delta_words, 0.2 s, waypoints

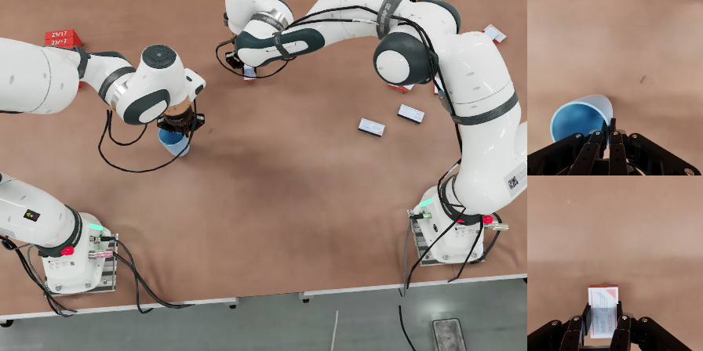R -59 1146 779, 1 100 2, 100 -1 10, 35. L -236 1075 519, -3 100 -2, 100 3 9, 6. Camera 1184, -1 94 34, 100 1 0

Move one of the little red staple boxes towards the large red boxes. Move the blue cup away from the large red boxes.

R left 9 down 17 away 2 tipnear 1 ccw 1 close 35 L right 4 down 4 near 3 tipaway 1 ccw 1 tipright 2 close 6
